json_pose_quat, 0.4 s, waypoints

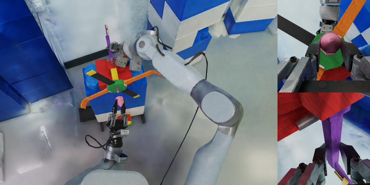R 686 98 597, 41 60 -68, -20 79 57, 22. L 424 32 596, 87 -8 49, 21 -84 -50, 30. Camera 52 -42 1570, 40 0 -92, 4 -100 2
{"right": {"position": [0.686, 0.098, 0.597], "rotation": [0.234, -0.029, 0.917, 0.321], "gripper": 0.022}, "left": {"position": [0.424, 0.032, 0.596], "rotation": [0.224, -0.474, 0.175, -0.834], "gripper": 0.030}}

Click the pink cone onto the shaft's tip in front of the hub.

{"right": {"gripper": 0.014}, "left": {"position": [0.441, 0.036, 0.595], "rotation": [0.225, -0.475, 0.168, -0.834], "gripper": 0.018}}
